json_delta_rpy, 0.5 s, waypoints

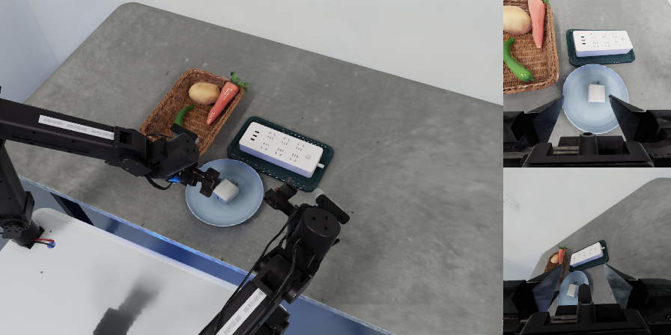R 247 -289 204, 89 25 -37, -2 -80 -59, 76. L 271 -45 98, 55 -25 -79, -24 -96 14, 84. Camera -176 -359 926, 51 22 -83, 39 -92 0

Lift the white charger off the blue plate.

{"right": {"grip": 0.85}, "left": {"position": {"x": 10.2, "y": -35.8, "z": -30.6}, "rotation": {"roll": 10.8, "pitch": 15.2, "yaw": -2.0}}}
